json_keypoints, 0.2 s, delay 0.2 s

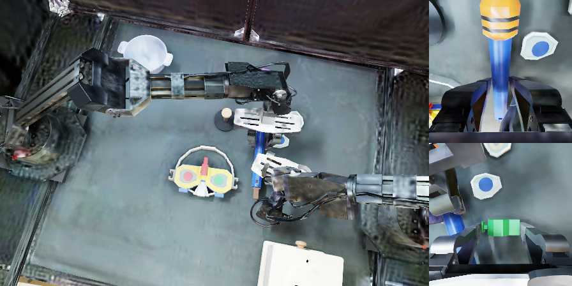R 65 -155 36, 37 -5 -93, -22 -97 -4, 53. L 104 -91 42, -25 -7 -97, 8 -100 5, 21. Camera -101 -10 727, 26 5 -96, 21 -98 1
{"right": {"points": [20.8, -149.1, 147.9, 73.2, -119.2, 37.9, 56.9, -190.4, 35.1]}, "left": {"points": [134.2, -83.3, 158.3, 106.1, -111.7, 43.3, 102.8, -70.6, 41.4]}}

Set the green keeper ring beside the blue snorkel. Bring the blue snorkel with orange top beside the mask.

{"right": {"points": [21.6, -149.2, 137.7, 69.4, -141.9, 26.7, 62.1, -173.6, 26.2]}, "left": {"points": [134.3, -83.6, 143.2, 104.4, -97.9, 27.4, 102.9, -78.0, 27.1]}}
